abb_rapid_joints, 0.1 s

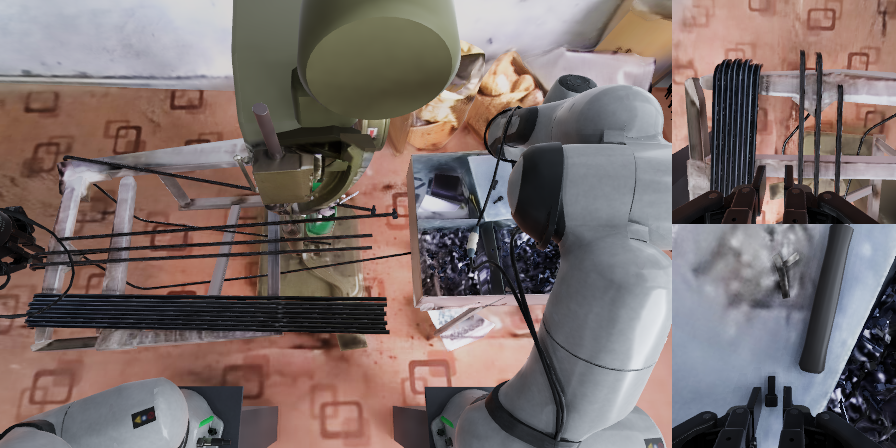R joints 2 39 -19 -111 8 141 38, 552 -506 153, -14 -10 -98, -85 -50 18, 22. L joints 19 -16 21 -151 7 135 -59, 313 570 344, 0 -1 -100, 100 6 0, 19. Camera 55 -19 1130, 38 0 -92, 0 -100 0
T_ROB_R: MoveAbsJ [1.5,38.9,-19.1,-111.0,7.8,141.2,38.3], vmax, fine, tool0;
T_ROB_R: g_MoveTo 21.9;
T_ROB_L: MoveAbsJ [19.5,-16.2,21.1,-150.8,7.5,134.5,-59.1], vmax, fine, tool0;
T_ROB_L: g_MoveTo 18.8;

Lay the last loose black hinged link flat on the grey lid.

T_ROB_R: MoveAbsJ [-0.5,31.0,-18.7,-119.5,6.6,142.7,27.3], vmax, fine, tool0;
T_ROB_R: g_MoveTo 21.5;
T_ROB_L: g_MoveTo 18.7;
